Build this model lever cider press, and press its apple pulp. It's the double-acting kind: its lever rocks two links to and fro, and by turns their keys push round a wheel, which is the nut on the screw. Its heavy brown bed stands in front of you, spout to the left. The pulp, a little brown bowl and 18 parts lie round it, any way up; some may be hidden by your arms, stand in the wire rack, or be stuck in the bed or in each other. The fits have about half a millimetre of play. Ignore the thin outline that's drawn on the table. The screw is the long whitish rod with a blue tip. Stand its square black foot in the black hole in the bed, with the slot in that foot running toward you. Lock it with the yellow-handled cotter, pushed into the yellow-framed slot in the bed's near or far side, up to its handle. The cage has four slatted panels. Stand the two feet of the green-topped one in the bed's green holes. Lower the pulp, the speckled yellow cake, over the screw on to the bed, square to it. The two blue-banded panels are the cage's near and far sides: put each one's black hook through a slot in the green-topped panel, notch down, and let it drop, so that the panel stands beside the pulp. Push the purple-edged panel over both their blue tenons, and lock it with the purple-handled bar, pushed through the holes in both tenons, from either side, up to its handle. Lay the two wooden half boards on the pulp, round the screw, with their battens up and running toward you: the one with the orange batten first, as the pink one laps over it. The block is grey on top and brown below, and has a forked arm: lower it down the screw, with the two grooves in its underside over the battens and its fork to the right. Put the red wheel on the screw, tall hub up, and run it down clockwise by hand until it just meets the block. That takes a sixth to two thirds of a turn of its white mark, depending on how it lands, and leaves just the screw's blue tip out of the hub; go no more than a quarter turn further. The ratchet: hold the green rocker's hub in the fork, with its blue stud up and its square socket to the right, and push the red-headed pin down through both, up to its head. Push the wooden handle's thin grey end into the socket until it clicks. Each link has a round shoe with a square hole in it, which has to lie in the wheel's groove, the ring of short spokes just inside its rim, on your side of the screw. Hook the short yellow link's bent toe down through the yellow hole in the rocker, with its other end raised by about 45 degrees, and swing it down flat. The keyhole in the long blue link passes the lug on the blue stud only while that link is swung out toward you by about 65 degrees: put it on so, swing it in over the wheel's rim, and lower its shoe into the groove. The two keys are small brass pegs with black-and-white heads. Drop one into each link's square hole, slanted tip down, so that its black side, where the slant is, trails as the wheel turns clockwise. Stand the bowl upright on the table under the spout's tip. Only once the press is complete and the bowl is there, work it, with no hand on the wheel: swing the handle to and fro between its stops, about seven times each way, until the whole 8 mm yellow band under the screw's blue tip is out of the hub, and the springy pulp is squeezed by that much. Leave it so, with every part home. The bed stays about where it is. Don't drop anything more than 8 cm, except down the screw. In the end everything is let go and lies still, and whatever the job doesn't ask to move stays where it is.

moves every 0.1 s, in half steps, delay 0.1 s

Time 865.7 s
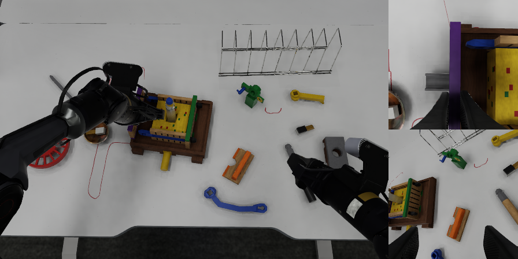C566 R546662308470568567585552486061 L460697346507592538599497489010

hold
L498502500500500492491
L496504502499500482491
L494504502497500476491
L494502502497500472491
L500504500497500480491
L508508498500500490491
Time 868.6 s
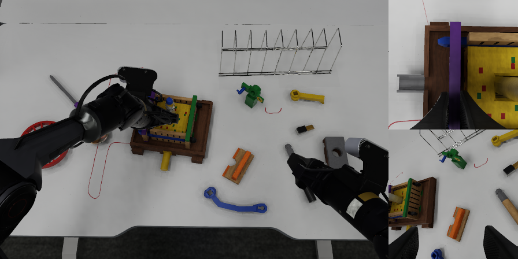C566 R546662308470568567585552486061 L468699344508592539599496488010

L514500497
L512500497
L512498499500500500491
L516494501502502498491
L518494503
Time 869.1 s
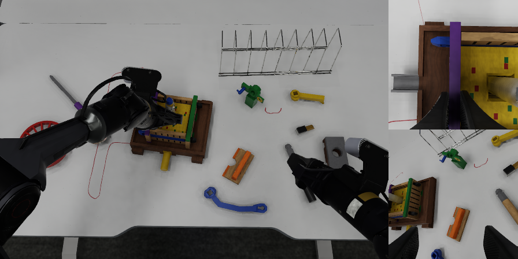C566 R546662308470568567585552486061 L469699344508592539599497488010

L524492503504504494491
L528490505506504492491
L530488505506504492491
L530488505506504492491
L530488505506504492491
L524490505506504494491
L518492505504502496491
L516492505
L510494506502502496491
L506496504502500498491
L500498502500500500491
L496500502500498502491
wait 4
R519512521501504488509 L498500500498500500515
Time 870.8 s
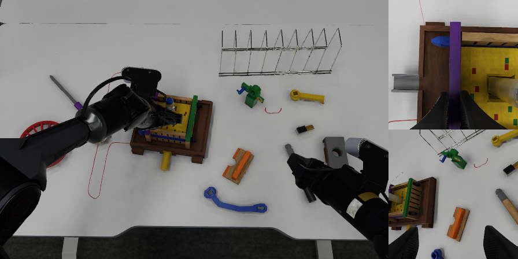C566 R546662308470568567585552486061 L469699344507592539599497489010

R538526542503506476509 L498500500498500500515
R538524544505506476500 L498500500500500500511
R544532548505504470500
R550542550503502468500
R546540542501502470500
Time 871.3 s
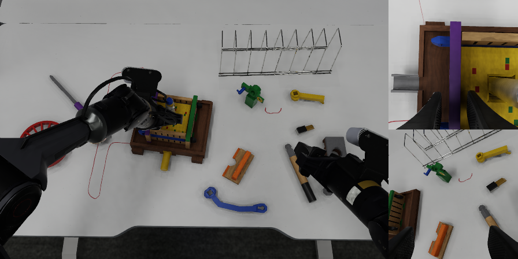C566 R554666316484569570590539483069 L469700344507592539599497489023

R548546538497498470500 L500482492
R552552538497496468500 L499466486
R548552534495494470500 L499462482
R547558528493492470500 L491460486500496500500
R549566526491490470500 L482460493498490498500
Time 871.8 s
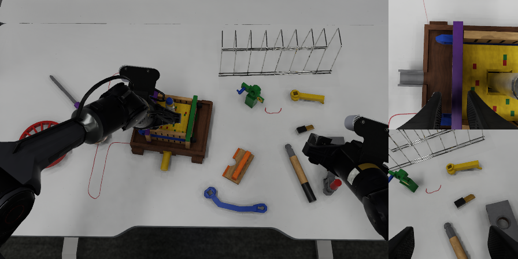C566 R564675324496573568596522482069 L468696343506592539599498490023

R547562522491490472500 L476464497498486498500
R545568516489486474500 L464480510496476496500
R545574510487484477500 L453496520494470496500
R540574506487482481500 L449506524494466494500
R534580498485480485500 L445516527494464496500
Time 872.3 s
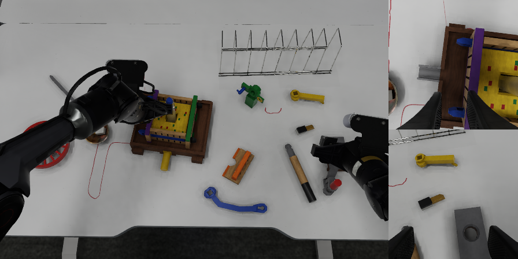C566 R575688328505577563599504487069 L463692344502593537600497502023

R532584493483478487500 L441522527492462496500
R524574489484480491500 L447520524494466496500
R510548490490486494500 L439522525494462496500
R500526492494492498500 L431524525492458494500
R496514492496494500500 L449518518494468496500
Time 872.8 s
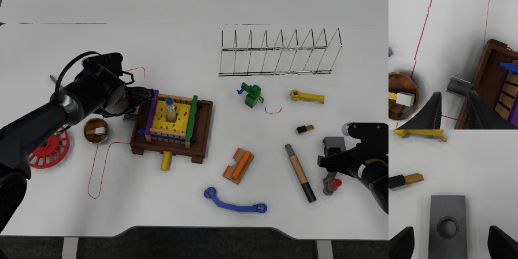C566 R581700328505582557600495498069 L452695348496594533597496526023

R496512492 L443518517494466496500
R496512492 L435522517494460496500
R496510494 L451516512494468496500
R496508494 L446518510494468496500
R498506494 L448518508494468496500
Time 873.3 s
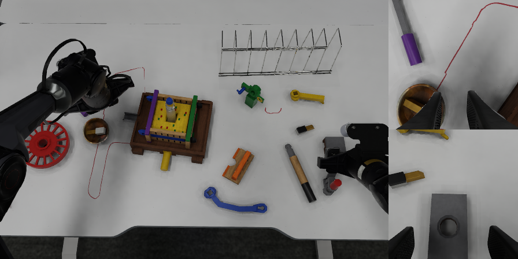C566 R580701327504582556600495499069 L441699352490596527587496549023

R498504496 L450518508496468496500
L464512506496476496500
L470510503498480498500
L472510503498482498500
L472510501498482498500
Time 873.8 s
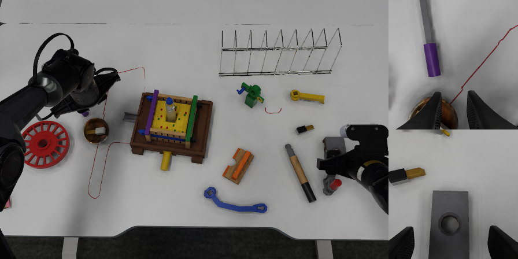C566 R580701327504583556600496499069 L435702353488596524579495561023

L472508501498484498500
L476508501498486498500
L478506503498486498500
L480508501498486498500
L480506501498486498500
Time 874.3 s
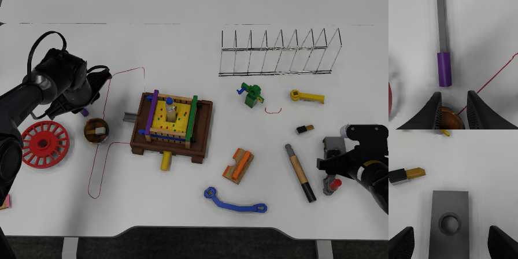C566 R580701327504583556600496499069 L430703354486597522573495568023

L484506499498490498500
L490504498498492498500
L494502498
hold
hold
